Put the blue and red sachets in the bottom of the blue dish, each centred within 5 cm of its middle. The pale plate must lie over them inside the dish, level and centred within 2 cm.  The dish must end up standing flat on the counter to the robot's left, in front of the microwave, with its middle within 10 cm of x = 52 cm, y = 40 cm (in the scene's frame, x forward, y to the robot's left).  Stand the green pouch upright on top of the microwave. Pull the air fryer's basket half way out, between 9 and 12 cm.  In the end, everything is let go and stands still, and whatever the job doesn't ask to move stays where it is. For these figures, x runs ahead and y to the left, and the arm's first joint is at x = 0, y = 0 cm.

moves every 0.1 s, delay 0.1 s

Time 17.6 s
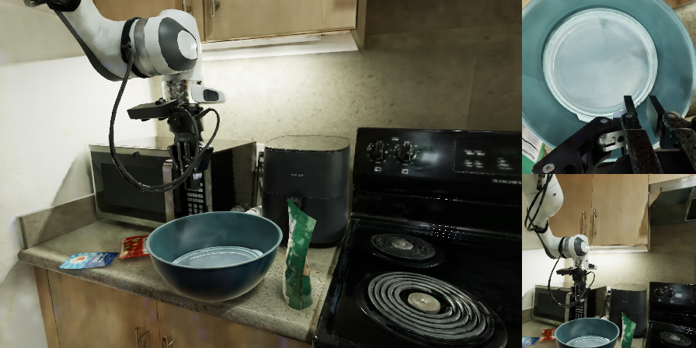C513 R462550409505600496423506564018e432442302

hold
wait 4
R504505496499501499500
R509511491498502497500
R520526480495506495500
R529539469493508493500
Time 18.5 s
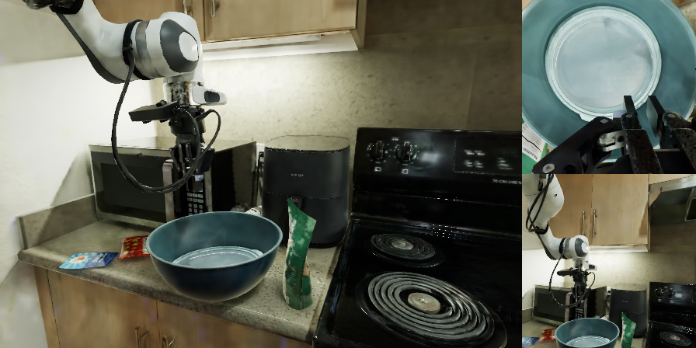C513 R464552408508600494425510565018e433443303

R538553459492511491500
R542560454491512490500
R543563451491513490500
R542562451491513490500
R536555458492512491500
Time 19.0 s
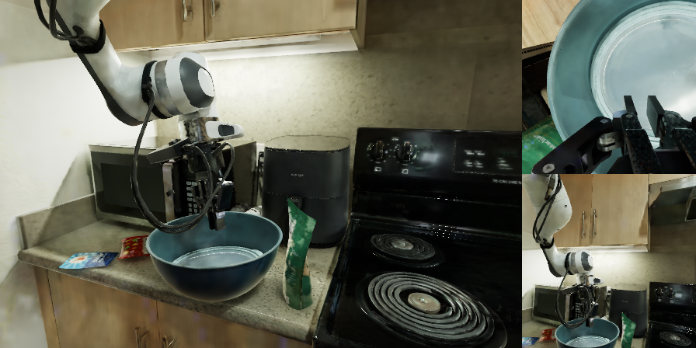C513 R480573392519596479438528573018e438445309

R529549464493510492500
R519542475496507495500
R512537482498504497500
R506531487
R503526490
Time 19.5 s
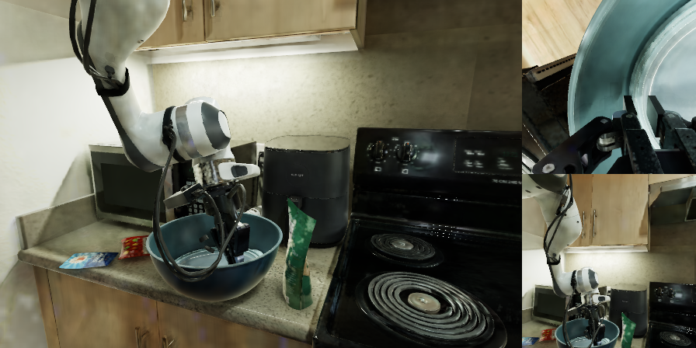C513 R489589383523593471447537576018e443449317

R501516492
R500508494
R499503494
R500501494
R500501494500500500482
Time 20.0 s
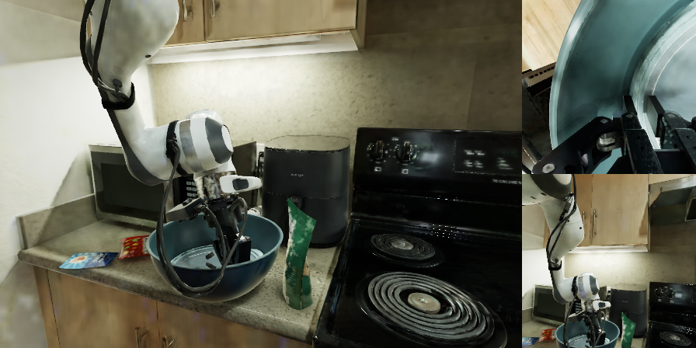C513 R489593383523593471447537576018e444451320

R500501494500500500482
R499501494500500500485
R499500495501500500494
R499499496501500500494
R499499496500500500494
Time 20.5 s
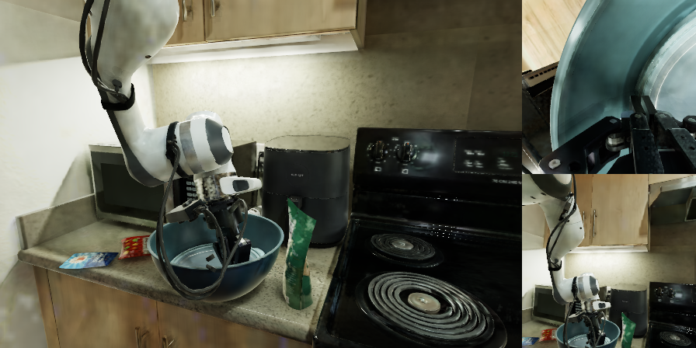C513 R489594382523593472447536577005e444450320

R499499496
R499498497
R499498498
hold
hold
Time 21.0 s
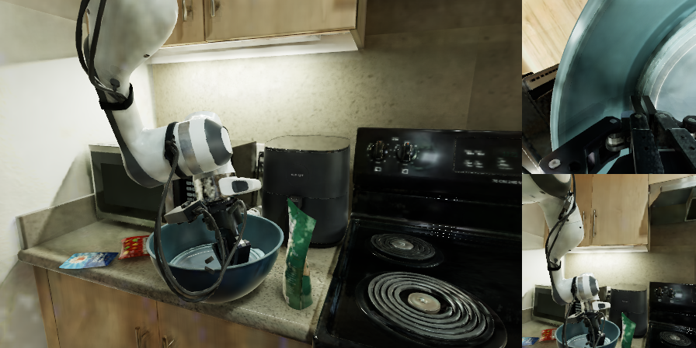C513 R489594381523593472447536576005e444450319

hold
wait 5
R500490501
R500482501
R500461500
R499442499
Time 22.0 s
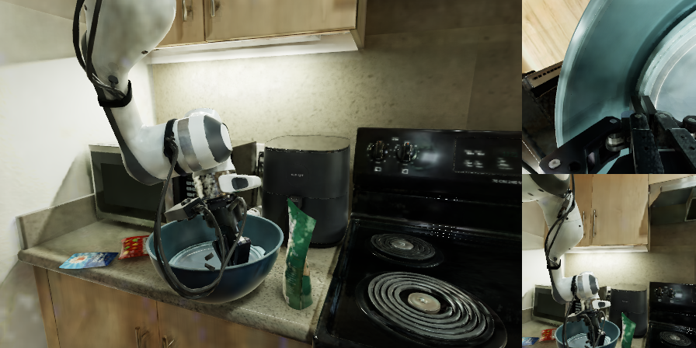C513 R490590381524593472448537577005e443448315

R499423499
R498411499499499503494
R510411495499499504494
R521415491499499505494
R539429485499499505494
